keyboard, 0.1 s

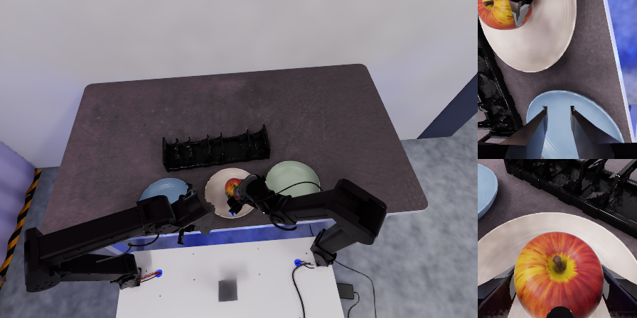R -38 882 411, -61 53 59, 69 -1 73, 68. L -168 798 301, 7 88 48, -19 48 -86, 23. Camera 941, -2 86 52, 100 3 0

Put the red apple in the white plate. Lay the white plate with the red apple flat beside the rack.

R> f2 x40
